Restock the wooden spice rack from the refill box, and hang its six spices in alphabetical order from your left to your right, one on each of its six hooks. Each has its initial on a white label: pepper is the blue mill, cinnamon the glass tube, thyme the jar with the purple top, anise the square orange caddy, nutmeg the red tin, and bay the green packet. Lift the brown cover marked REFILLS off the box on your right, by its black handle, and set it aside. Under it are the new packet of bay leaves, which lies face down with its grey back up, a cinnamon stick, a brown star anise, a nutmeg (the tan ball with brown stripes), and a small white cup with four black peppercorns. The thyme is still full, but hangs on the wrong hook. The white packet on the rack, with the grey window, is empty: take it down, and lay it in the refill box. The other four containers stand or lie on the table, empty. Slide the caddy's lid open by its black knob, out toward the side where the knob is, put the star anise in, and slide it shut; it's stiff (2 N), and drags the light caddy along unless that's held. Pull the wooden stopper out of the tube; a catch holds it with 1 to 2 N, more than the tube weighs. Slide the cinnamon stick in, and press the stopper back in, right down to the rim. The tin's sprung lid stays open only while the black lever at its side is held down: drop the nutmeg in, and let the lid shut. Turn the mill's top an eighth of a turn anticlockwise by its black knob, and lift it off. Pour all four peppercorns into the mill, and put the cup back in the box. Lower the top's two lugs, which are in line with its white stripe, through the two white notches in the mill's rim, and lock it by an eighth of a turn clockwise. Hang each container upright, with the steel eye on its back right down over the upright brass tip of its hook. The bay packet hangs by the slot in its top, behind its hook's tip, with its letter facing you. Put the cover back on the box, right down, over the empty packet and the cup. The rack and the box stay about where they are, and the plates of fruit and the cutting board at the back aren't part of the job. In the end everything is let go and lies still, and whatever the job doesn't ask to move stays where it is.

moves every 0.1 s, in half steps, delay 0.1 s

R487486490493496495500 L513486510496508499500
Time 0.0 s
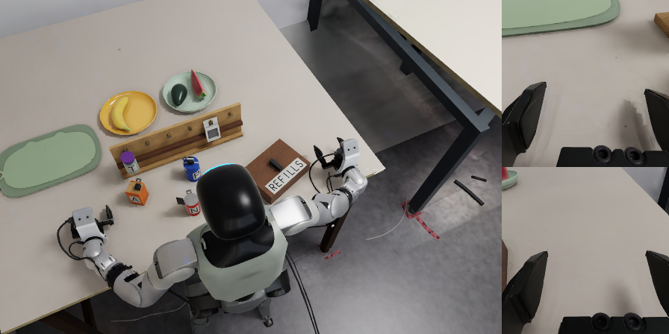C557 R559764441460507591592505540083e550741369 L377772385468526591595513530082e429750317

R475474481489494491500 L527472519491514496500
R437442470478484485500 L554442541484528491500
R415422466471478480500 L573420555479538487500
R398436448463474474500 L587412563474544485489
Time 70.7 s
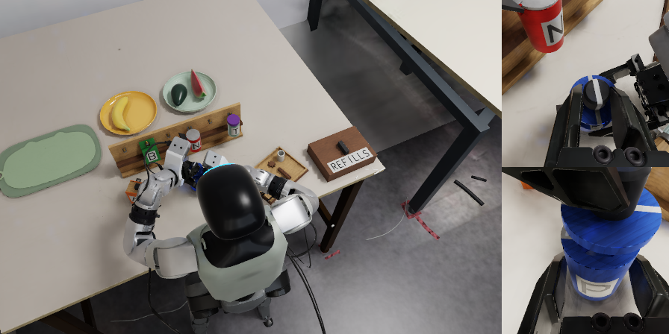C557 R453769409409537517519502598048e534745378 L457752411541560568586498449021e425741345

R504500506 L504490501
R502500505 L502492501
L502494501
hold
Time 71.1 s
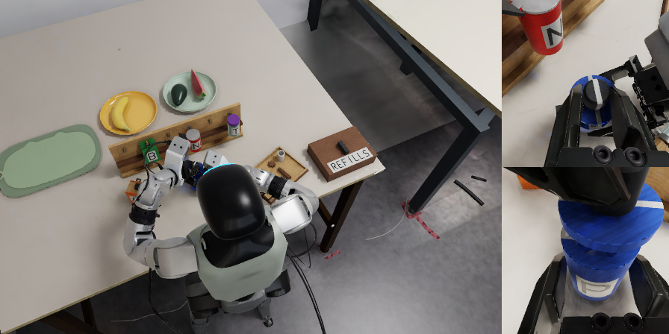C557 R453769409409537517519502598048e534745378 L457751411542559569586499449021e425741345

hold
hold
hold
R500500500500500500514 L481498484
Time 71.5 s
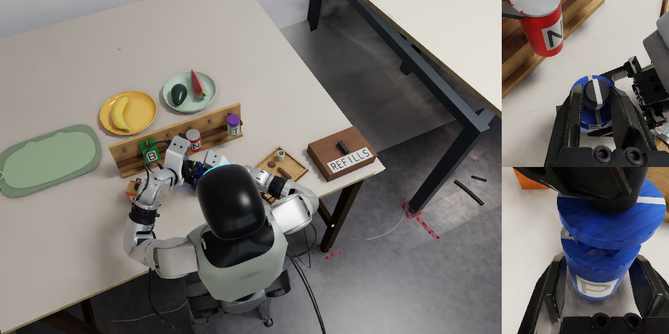C557 R454769409409537517520502598048e534745378 L457751411542559569586499449021e425741345

R500500500500500500513 L463496468
R500500500500500500510 L444496452
L440492446
R519494495 L449490456
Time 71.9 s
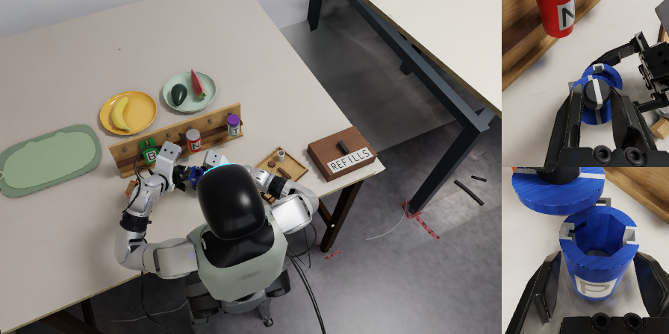C557 R454769409409537518520502598059e534745378 L451751406541560569586499449021e421740340

R538486492 L462488467
R566466481499502502500 L481492484
R584450474499506502500 L489496491
R599432469499514502500 L496500499
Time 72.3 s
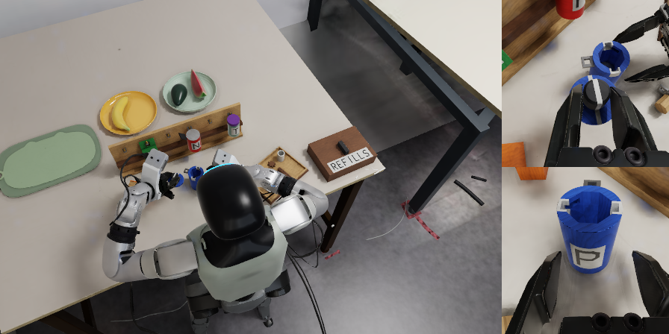C557 R463767409410539520522501597059e543742375 L444749400542559569586499449021e417737330

R603418470500522504500 L494504498
R608426483500532504500 L494504498
R610434499502536505500 L494506498
R615450520504540506495 L494504498
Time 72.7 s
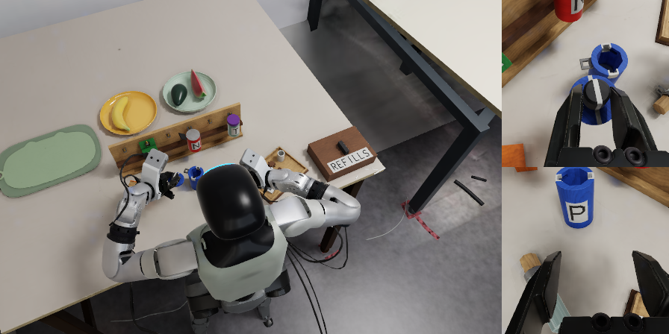C557 R482760405415542531536503593059e558732365 L444749400542558569586499448021e417737330

R621462538505544504495 L496504499
R621480553507546503485
R621498564506546500487
R609528572505542498493
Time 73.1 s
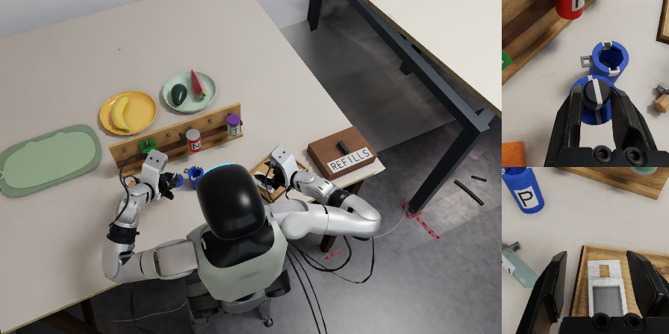C557 R506755410428541556562503578047e566722351 L444749399542559569586499449021e417737330

R598554572501540498500
R578570562497532497500
R563578547494524493500
R546564530494516493500
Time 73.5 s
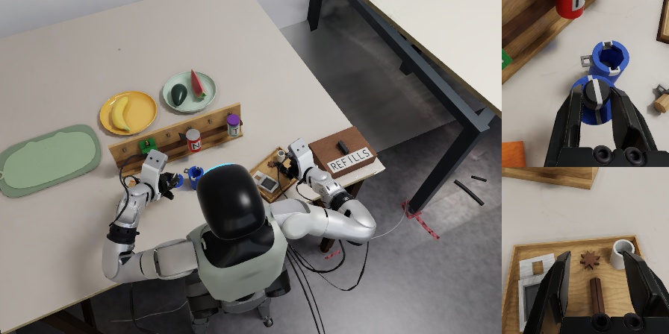C557 R521761424442538571578502562043e564728350 L443749399542559569586499449021e417737330

R536550517494512493500
R522532505495506496500
R513518499497504497500
R509512495
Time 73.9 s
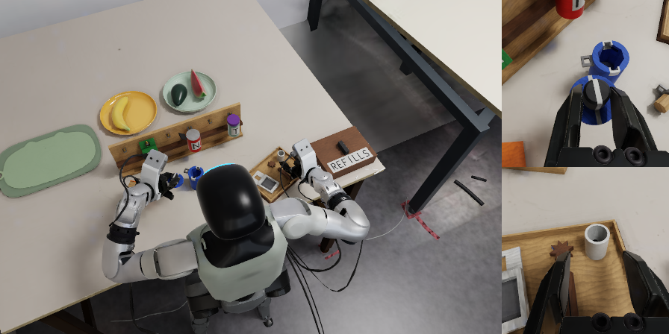C557 R525768428447541574582502557043e562732353 L443749399542559569586499449021e417737330

R507508494
R507508494
R505508493
R504506495
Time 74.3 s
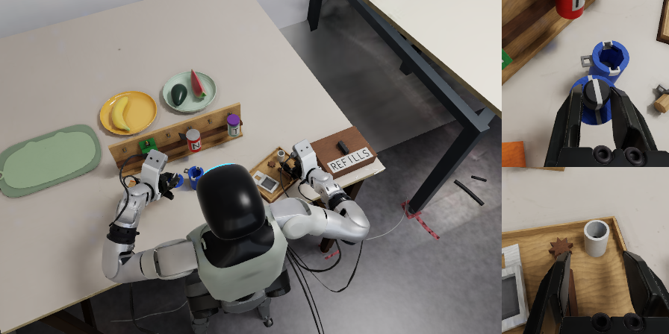C557 R526769427447541574582502557043e562732352 L443749399542559569586499449021e417737330

R503502497
hold
hold
hold
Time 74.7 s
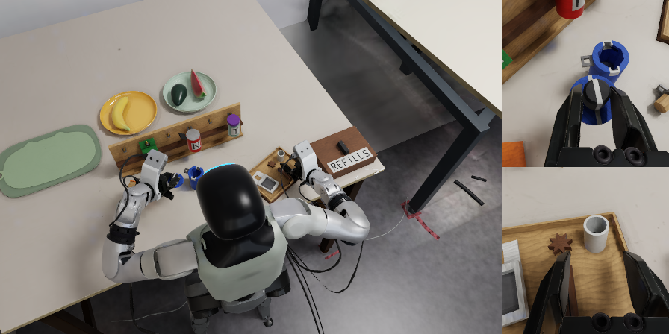C557 R526769427448542574582502557043e562732353 L443749399542559569586499449021e417737330

hold
R488508519
R475516540
R475528541
R481536531493500495500
R491528516493500495500
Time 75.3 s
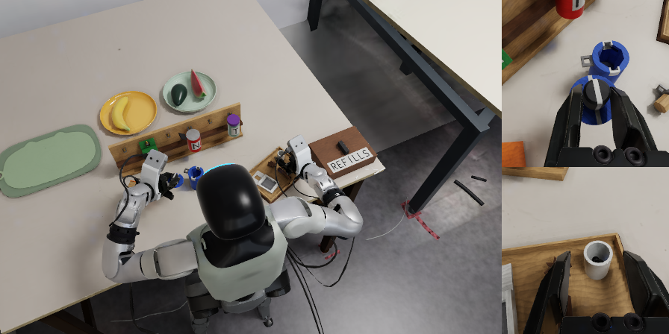C557 R521770433446540575582502558043e559735358 L443749399542559569586499449021e417737330

R498518506
R501510498496500499460
R498504499500500500460
R498504499500500500472
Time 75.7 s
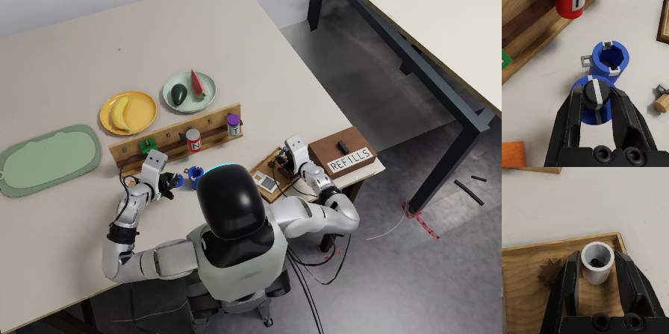C557 R521772435447542574582502557026e558737360 L443749399542559569586499449021e417737330

R500504500500500500477
R501504498498500499477
R501504498498500499477
R501484498
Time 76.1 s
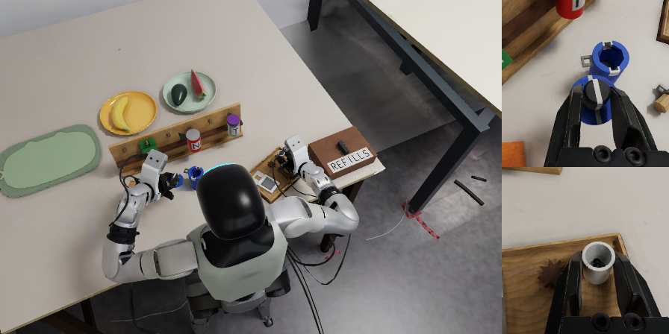C557 R521772435447542574582502558024e558736360 L443749399542559569586499449021e417737330

R499464497
R481444494503494499490
R458428496512486498490
R415434485519470490490
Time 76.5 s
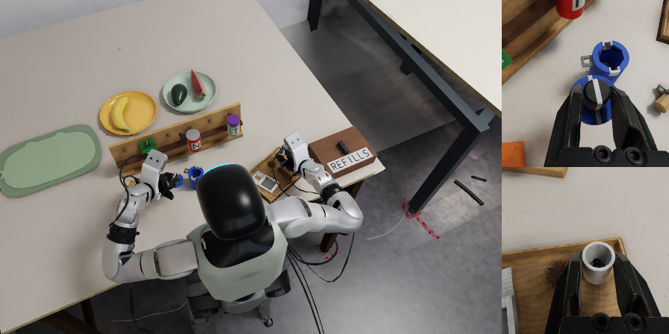C557 R519768434447544572580500560024e559734360 L443749399542559569586499449021e417737330

R382444476524460484490
R360450467528452479490
R360458463529450477490
R362462462528448474490
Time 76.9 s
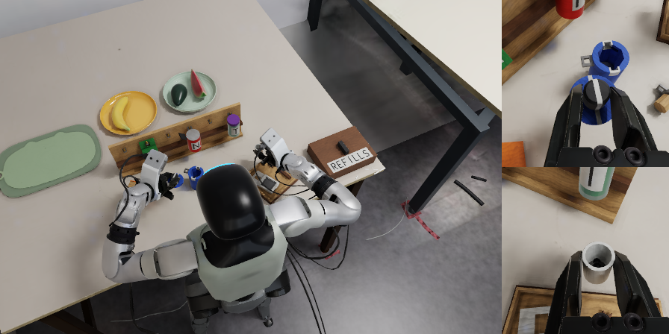C557 R499757430433539564563484576024e558732367 L443749399542559569586499449021e417737330

R365466460528450474490
R366470459525450476490
R368474459525452476490
R388488463520460478490
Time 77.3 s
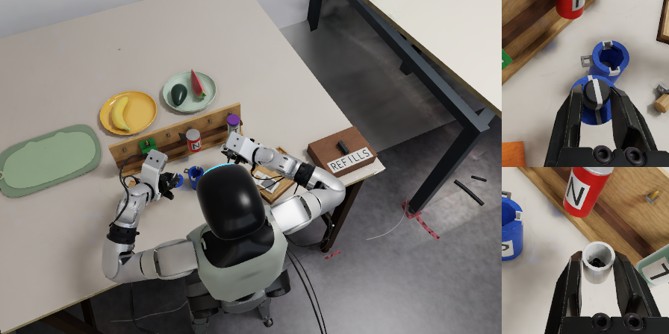C557 R473749424421539547533462587024e549732379 L443749399542559569586499449021e417737330

R405502468516470481490
R439518480509484489490
R458522485505494493490
R481514494
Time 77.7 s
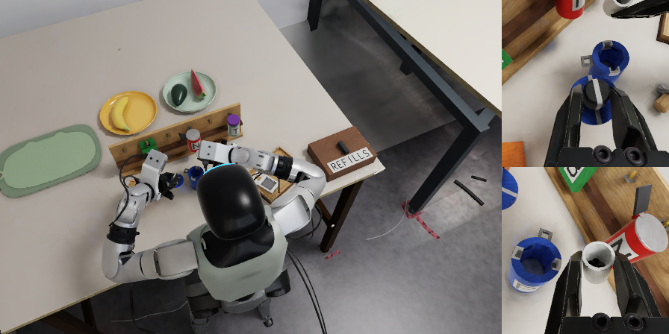C557 R457750418417544536514454588024e538732388 L443749399542559569586499449021e417737330

R489498500
R496490505
R494488504505500504490
R494486504505500504490
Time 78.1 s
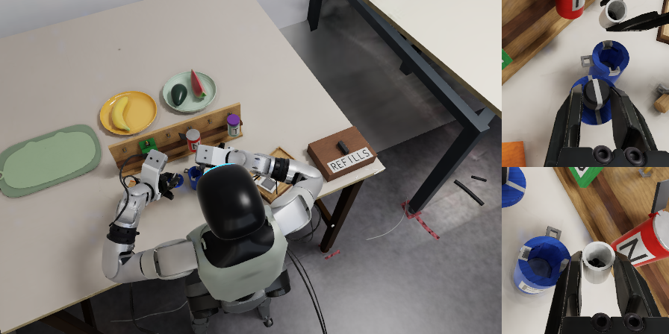C557 R456752418418545536513454588024e536733388 L443749399542559569586499449021e417737330

R493486501505498504490
R496488500
R496492500
R497496501
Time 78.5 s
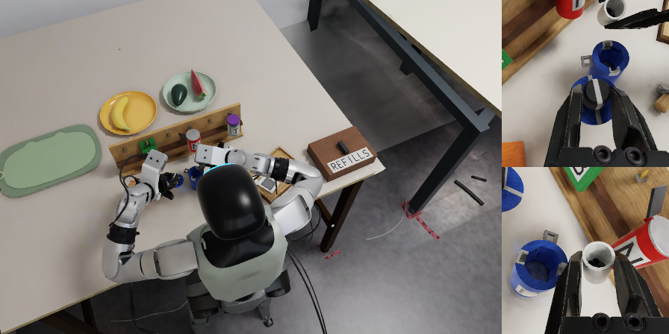C557 R456751418418544537513452587024e536733388 L443749399542559569586499449021e417737330

hold
hold
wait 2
R500500500503498497490
R500500500508496497490
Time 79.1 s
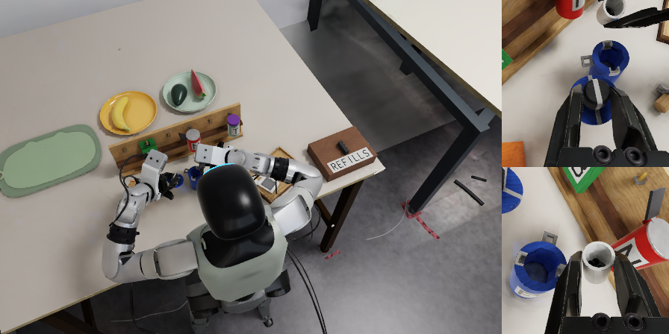C557 R456751418418543537513452587024e536733388 L443749399542559569586499449021e417737330

R499502497522488489490
R501504498535482482490
R499506497546478478490
R498510495548476476490
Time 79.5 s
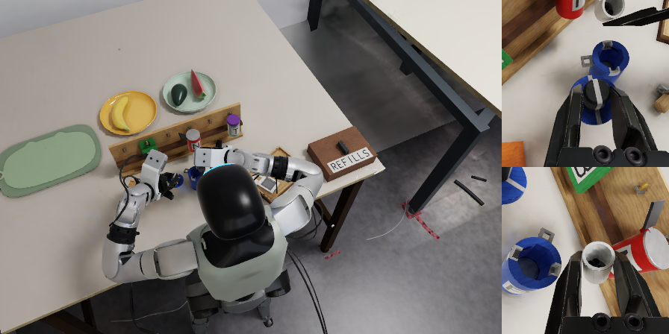C557 R455750418418543537503439579024e536730389 L443749399542559569586499449021e417737330

R497510492546474478490
R499510493546476478490
R499512493544478477490
R500514494544478477490
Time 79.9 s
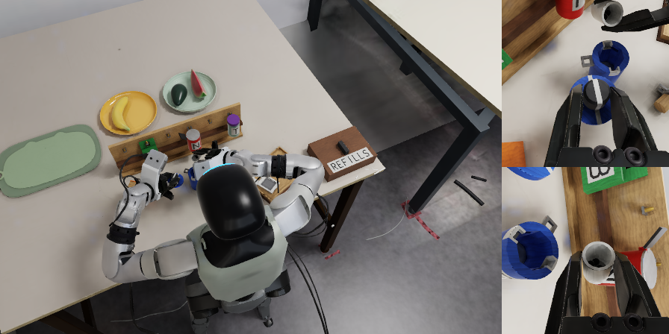C557 R454751417417543536486422560024e536727391 L443749399542559569586499449021e417737330

R500512494541478478490
R500512494541480480490
R501510496538482481490
R503510499537484483490
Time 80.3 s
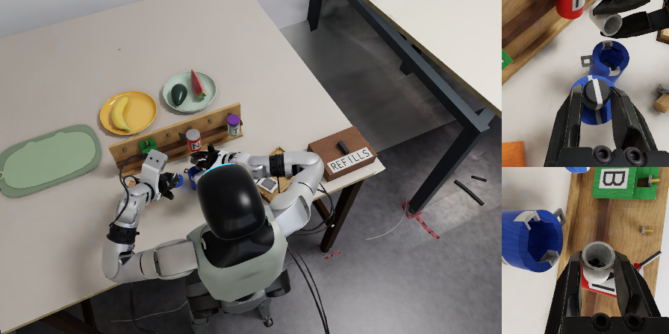C557 R453752416418544536467411532024e535724392 L443749399542559569586499449021e417737330

R503508499535484484490
R503508499533484483490
R502506501530486484490
R504506501530488484490
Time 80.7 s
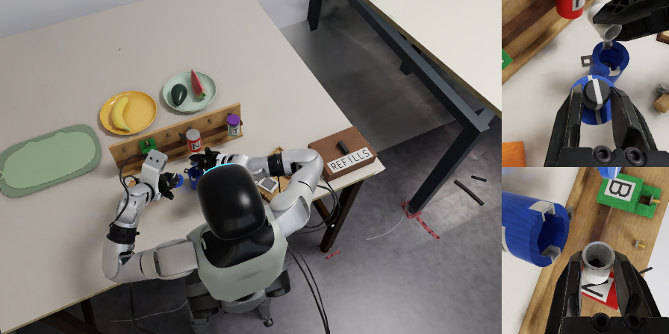C557 R453753415418544536457410509024e535721393 L443749399542559569586499449021e417737330

R504506501529488486490
R504504501529488486490
R502504501529488486490
R504504501529488486490
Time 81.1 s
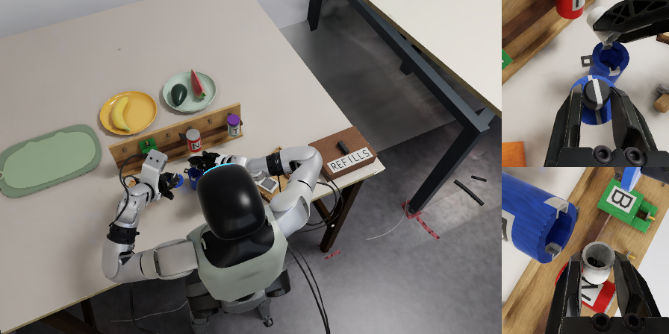C557 R452753414418544536450414489024e534720394 L443749399542559569586499449021e417737330

R504504500528488485490
R503504499528486485490
R504504500529488486490e502500501
R504504500529488486490e503500499
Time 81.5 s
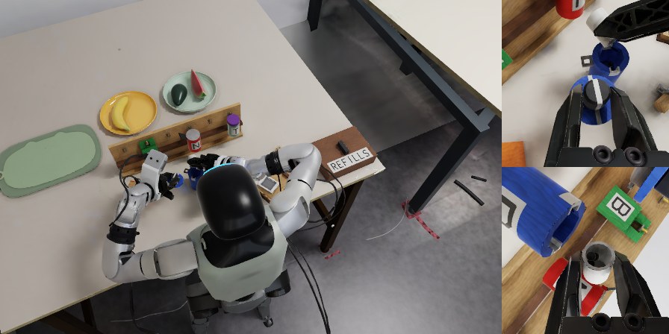C557 R452753414418544536445421473024e533718395 L443749399542559569586499449021e417737330

R503500503529488486490
R501498503529486486490
R504502501529488486490
R504504501529488486490
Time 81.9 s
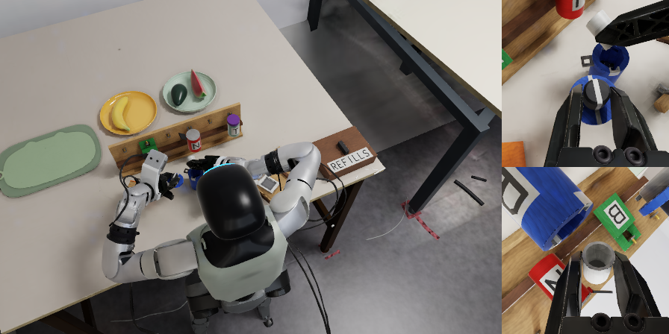C557 R452753413418544536443433452024e532717395 L443749399542559569586499449021e417737330

R504502501523492490490
R504502501518492492490
R503502503509496495490
R503502503
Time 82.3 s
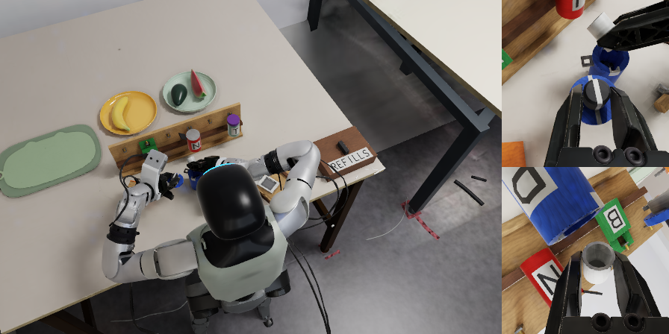C557 R452754412418544537442443441024e532716395 L443749399542559569586499449021e417737330

R504502506
R504502506
R504500506
R504500506
R502500505
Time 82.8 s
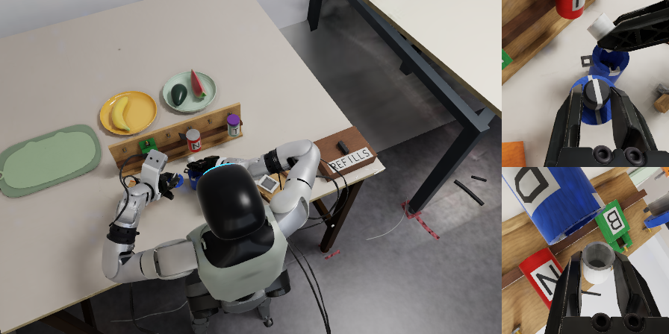C557 R452754412419545537442445440024e532715396 L443749399542559569586499449021e417737330

hold
hold
hold
hold
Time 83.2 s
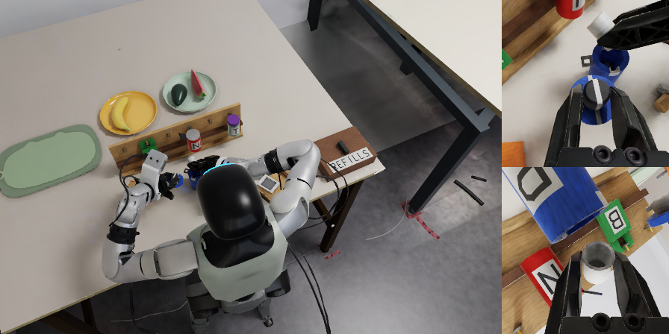C557 R452754413419545537442445440024e532715395 L443749399542559569586499449021e417737330

R500500500497504503490
R502500501494506504490
R501498503478512511490
R500494500465516516490
R500490504454522522490
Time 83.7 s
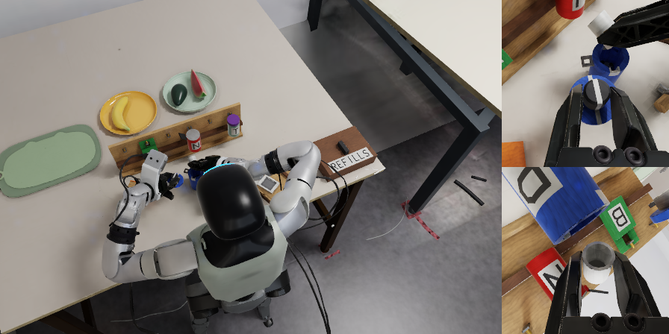C557 R453754413419545538441439447024e532716395 L443749399542559569586499449021e417737330

R502488505449526525490
R502488505446526526490
R501486507446528528490
R503486508446528528490
